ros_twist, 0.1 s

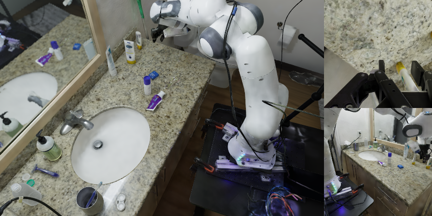R 588 -438 125, 37 -5 -93, 67 71 22, 46. Camera 213 603 1000, 19 -55 -81, -95 -32 0

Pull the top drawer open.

twist: {linear: {x: -0.118, y: 0.022, z: -0.033}, angular: {x: 0.21, y: -0.16, z: -0.17}}
gripper: {position: 0.046}
